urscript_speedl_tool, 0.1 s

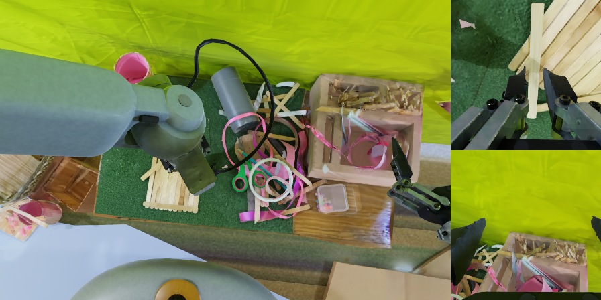R 277 472 121, -13 26 96, 99 2 13, 92. L -73 744 128, 1 100 0, -88 0 -48, 16. Camera 757, 0 98 21, 100 0 0

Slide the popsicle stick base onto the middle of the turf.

speedl(in_tool([0.000, 0.000, 0.000, 0.00, 0.00, 0.00]), a=5) # right
rq_move(0) # right
speedl(in_tool([-0.001, -0.001, 0.005, 0.00, 0.00, 0.00]), a=5) # left
rq_move(248) # left
